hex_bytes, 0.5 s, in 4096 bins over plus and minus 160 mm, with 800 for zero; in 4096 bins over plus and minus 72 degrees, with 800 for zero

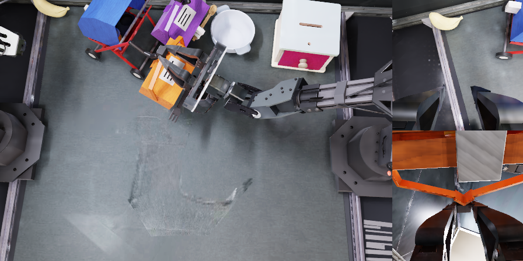R -57 686 348, -88 -15 46, -46 0 -89, 20. L -420 776 420, 13 88 45, 96 1 -28, 33. Camera 939, 1 97 26, 100 -1 0

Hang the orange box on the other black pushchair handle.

8BE7F29EA800800800FFF80080080080080080074D
